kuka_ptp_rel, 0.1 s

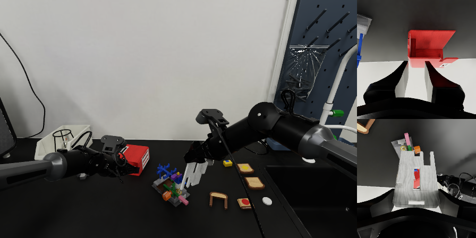R joints 20 102 -95 30 54 -24, 409 -73 243, 44 56 -70, -61 76 22, 74. L joints -14 111 -78 12 17 -16, 511 192 116, 76 -14 -63, 18 98 0, 23. Camera -1 -16 531, 92 0 -39, 0 -100 0

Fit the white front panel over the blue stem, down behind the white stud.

R: PTP_REL {A1 0.33, A2 0.77, A3 -0.28, A4 -0.70, A5 -0.05, A6 -0.69}
R: GRIP(32.6)
L: PTP_REL {A1 -0.21, A2 0.75, A3 -0.54, A4 0.65, A5 -0.18, A6 -0.79}
L: GRIP(23.4)
